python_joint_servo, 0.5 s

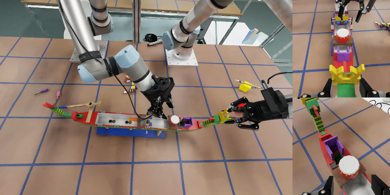R joints 115 -60 96 -164 -68 -25, 598 154 194, 36 58 -73, 84 -54 -2, 60. L joints -60 -119 -77 -105 52 134, 634 392 230, -5 -73 -68, -100 6 0, 43. Camera 816 17 706, -50 7 -86, 2 100 6
right.servo_j([1.999, -1.052, 1.680, -2.870, -1.179, -0.436])
right.gripper.move(0.060)
left.servo_j([-1.054, -2.069, -1.338, -1.832, 0.911, 2.334])
left.gripper.move(0.043)

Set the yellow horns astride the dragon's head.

right.gripper.move(0.059)
left.servo_j([-1.056, -2.077, -1.349, -1.816, 0.912, 2.337])
left.gripper.move(0.003)
